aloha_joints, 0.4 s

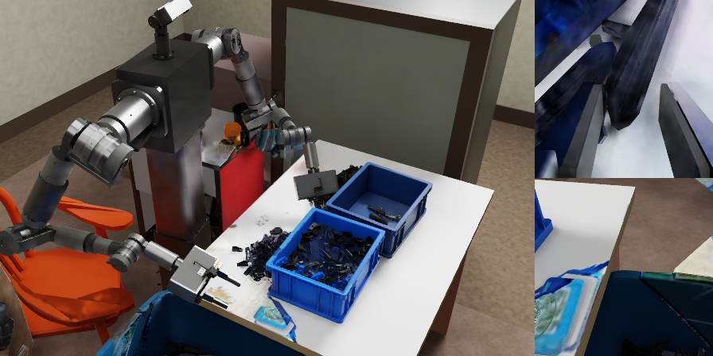R joints 62 -73 -76 -120 27 24 -7, 380 -422 154, 94 -1 -33, -1 -100 0, 80. L joints -100 -71 142 -108 -18 61 6, 482 168 20, 36 -48 -80, -86 -50 -9, 22. Camera 874 -1473 1332, -28 78 -56, 94 34 0
[-1.742, -1.243, 2.487, -1.880, -0.312, 1.073, 0.105, 0.27, 1.083, -1.280, -1.331, -2.092, 0.475, 0.421, -0.119, 1.00]

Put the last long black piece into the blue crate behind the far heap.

[-1.742, -1.245, 2.487, -1.875, -0.311, 1.070, 0.105, 0.21, 1.087, -1.280, -1.328, -2.097, 0.477, 0.430, -0.119, 1.00]
